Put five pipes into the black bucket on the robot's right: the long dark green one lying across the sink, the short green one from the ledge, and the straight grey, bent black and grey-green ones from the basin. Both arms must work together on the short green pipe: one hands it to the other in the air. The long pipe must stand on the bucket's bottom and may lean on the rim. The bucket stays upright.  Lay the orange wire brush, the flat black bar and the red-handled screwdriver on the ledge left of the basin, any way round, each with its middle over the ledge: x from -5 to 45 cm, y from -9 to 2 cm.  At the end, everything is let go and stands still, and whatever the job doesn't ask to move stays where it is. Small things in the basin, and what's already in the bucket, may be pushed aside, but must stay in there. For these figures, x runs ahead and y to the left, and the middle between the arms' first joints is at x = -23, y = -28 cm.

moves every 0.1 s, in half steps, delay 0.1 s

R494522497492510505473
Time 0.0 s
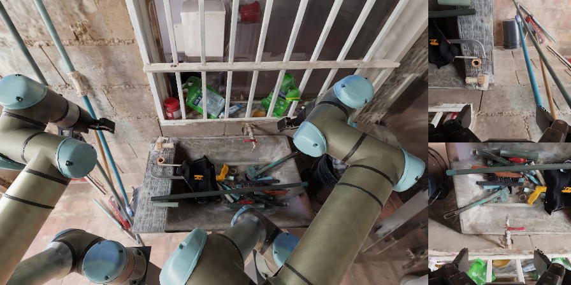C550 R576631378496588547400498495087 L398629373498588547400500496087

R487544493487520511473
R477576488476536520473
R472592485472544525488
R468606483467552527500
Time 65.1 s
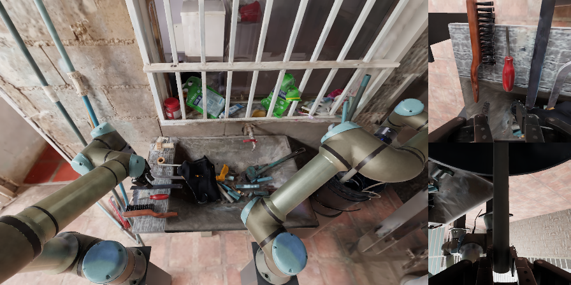C550 R662681366430538439565498424023 L431699356541589479496524597039

R511594513506528501490
R511594511506528501490
R513594509506528501490
R511588509504526502490
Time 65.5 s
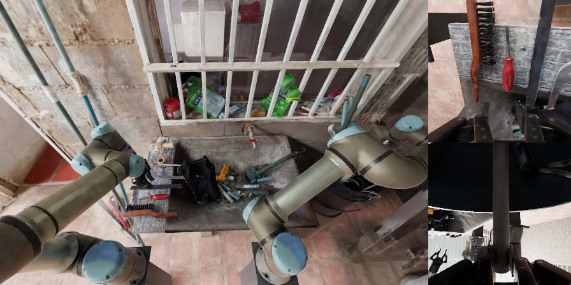C550 R664699368419539456549502413023 L431699356541589479496524597039

R511584509504524502490
R509568507504520502490
R507556505502516500490
R506544503502514500490
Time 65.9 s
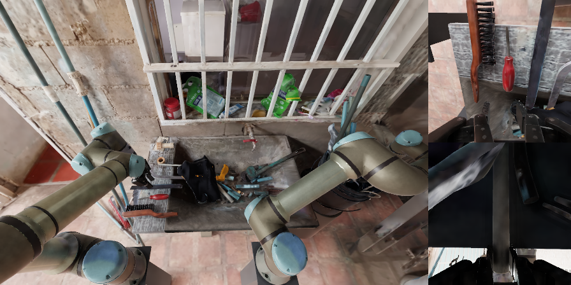C550 R666711370414540467538504407023 L431699356541589479496524597039

R504544504502512500490
R506540503502512502490
R505540506502512502490
R504524504502508500490
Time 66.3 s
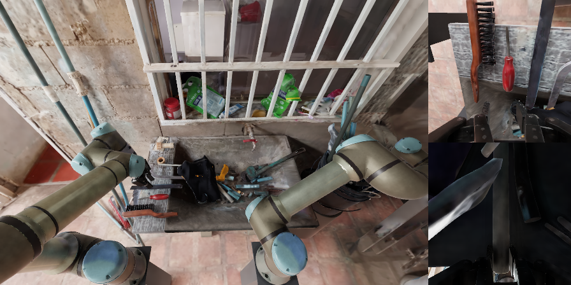C550 R667719370412540475529505405023 L431699356541589479496524597039

R500512502
hold
hold
hold
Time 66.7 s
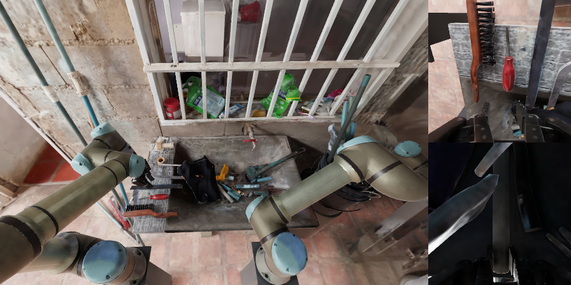C550 R667721370411540477528506404023 L431699356541589479496524597039

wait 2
R500500500500500500515
R500500500500500500515
R500500500500500500515
R500498500500500500509
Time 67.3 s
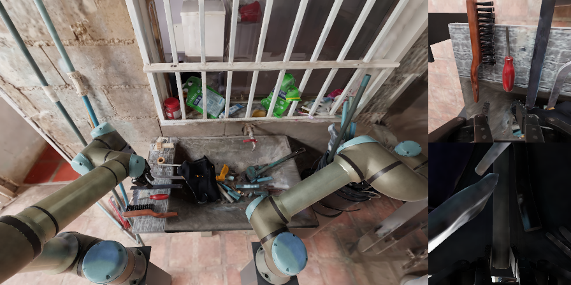C550 R667721370411540477528506404038 L431699356541589479496524597039

R496472496498492500500
R493446495496484500500
R489416491494474501500
R487404491494470499500
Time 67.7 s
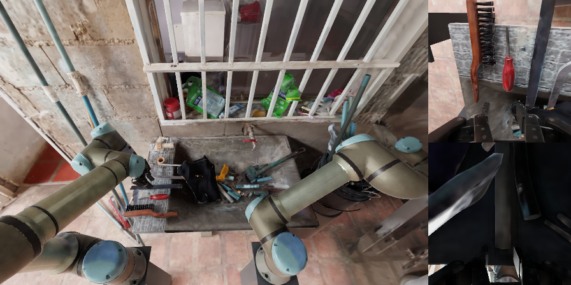C550 R666713370414539469536504407037 L431699356541589479496524597039

R485394489494468499500
R487392489494468499500
R487394487494468501500
R487394489494468499500
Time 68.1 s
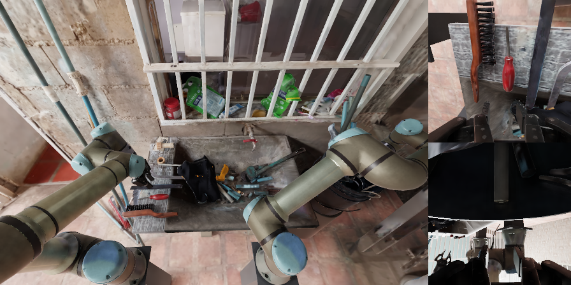C550 R664694367422538450554500416037 L431699356541589479496524597039

R485394489496468498500
R487394489496470498500
R489406487496472498500
R492418485496476496500
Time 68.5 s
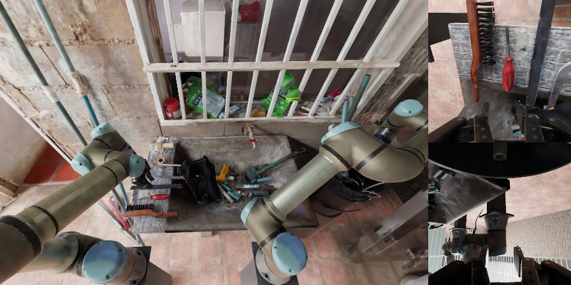C550 R661675365433537435569498428037 L431699356541589479496524597039

R495454490498486498500
R498480496
hold
hold
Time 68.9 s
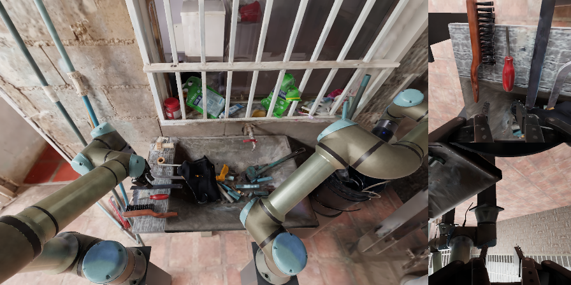C550 R661669364438537431573496432037 L431699356541589479496524597039

hold
hold
hold
hold
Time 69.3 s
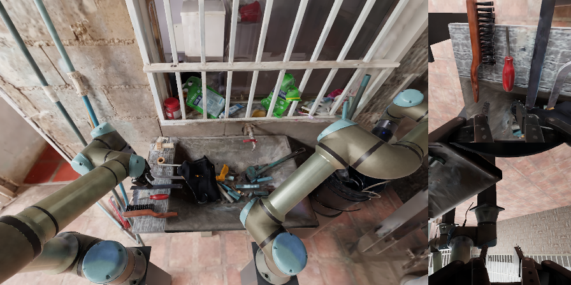C550 R661669364438537431573496432037 L431699356541589479496524597039

hold
hold
hold
hold
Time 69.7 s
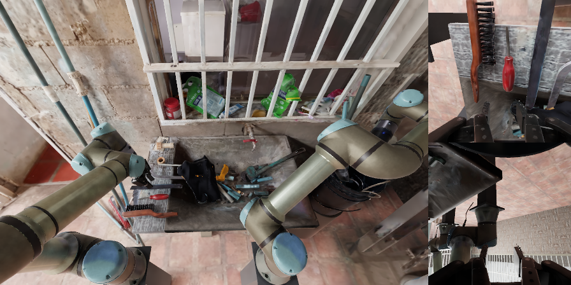C550 R661669364438537431573496432037 L431699356541589479496524597039

hold
hold
hold
hold
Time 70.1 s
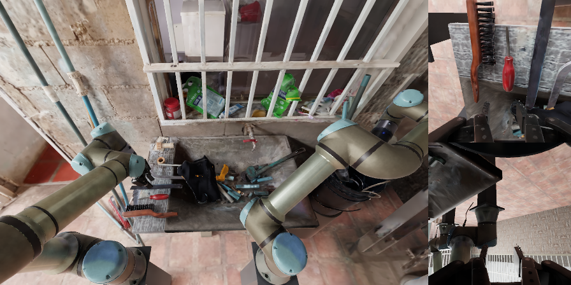C550 R661670364438537431573496432037 L431699356541589479496524597039

done
